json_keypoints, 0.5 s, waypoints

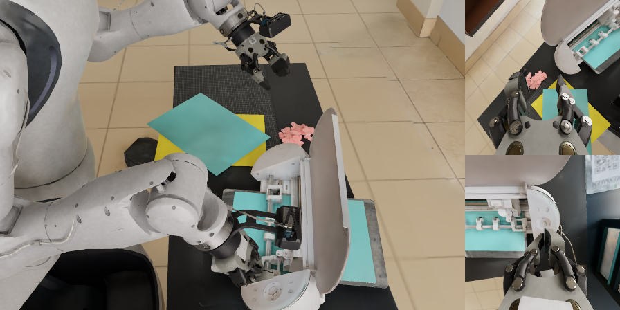R 350 -331 127, 52 -15 -84, -27 -96 0, 0. L 493 123 220, 51 -60 -62, -82 -56 -13, 52. Camera 220 -718 808, 14 71 -69, 98 -19 0
{"right": {"points": [287.4, -313.1, 228.0, 352.5, -321.7, 127.0, 347.0, -341.0, 127.1]}, "left": {"points": [431.0, 194.4, 293.8, 463.2, 102.2, 215.2, 522.0, 142.9, 224.7]}}

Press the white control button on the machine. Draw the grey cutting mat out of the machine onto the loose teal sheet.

{"right": {"points": [288.6, -311.4, 224.5, 352.9, -319.8, 123.1, 347.4, -339.0, 123.1]}, "left": {"points": [438.9, 139.1, 285.7, 466.2, 49.8, 205.4, 515.2, 73.7, 214.5]}}
